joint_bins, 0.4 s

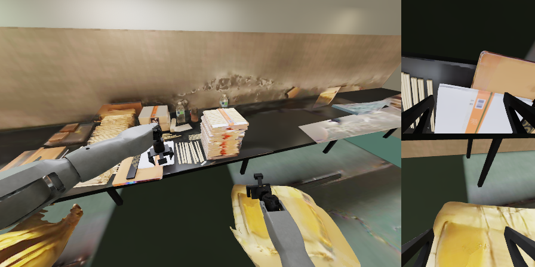R joints 5 -8 1 98 -1 -41 -1, 603 -274 -23, 80 -7 -60, 1 -99 12, 89. L joints 72 49 -83 -79 -16 -35 79, 667 287 135, -1 -1 -100, -40 91 0, 89. Torso joints -345. Base. Camera 151 61 703, 81 0 -58, 0 -100 0

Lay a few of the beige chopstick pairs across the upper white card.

128 128 128 128 128 128 128 253 128 128 128 128 128 128 128 252 128 143 133 124
